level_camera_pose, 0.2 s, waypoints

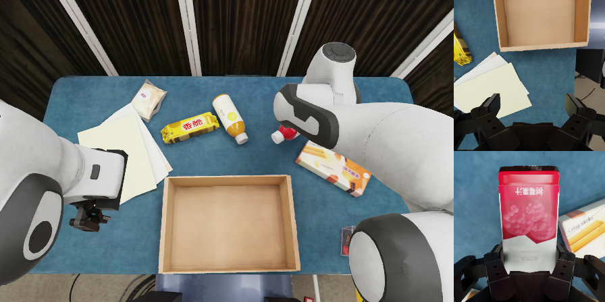R 241 774 399, 0 100 0, 57 0 -82, 58. L -236 544 112, 1 100 2, -4 2 -100, 85. Camera 867, 1 93 36, 100 -1 0
R560694350500600500557500418058 L441636278501600502496502400085

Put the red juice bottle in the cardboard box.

R557686344500600500554500416018
